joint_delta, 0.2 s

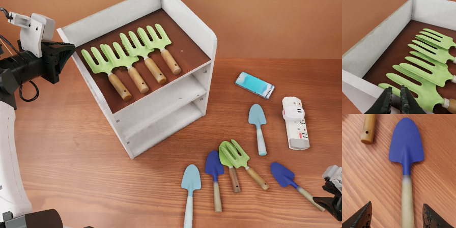R joints -61 92 56 -68 -32 -111, 175 -390 98, 37 43 -82, 71 -70 -5, 47. L joints 20 90 104 -48 46 26, 420 284 414, 80 -46 -39, -51 -86 -1, 7. Camera 4 7 861, 48 5 -87, 4 -100 -3

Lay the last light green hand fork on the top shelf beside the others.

R602372429539448654501 L500508504490499501499
